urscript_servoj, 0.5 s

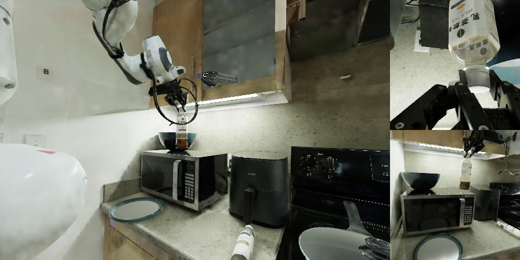R joints 24 -10 -11 -108 -20 142 26, 662 120 524, 71 -2 -70, 2 100 -1, 31. Camera -40 -298 377, 90 43 5, 43 -90 2
servoj([0.4200, -0.1718, -0.1881, -1.8936, -0.3533, 2.4839, 0.4594])
rq_move(165)

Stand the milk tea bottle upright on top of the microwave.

servoj([0.4379, 0.0875, -0.1785, -1.5968, -0.2840, 2.4160, 0.4529])
rq_move(255)
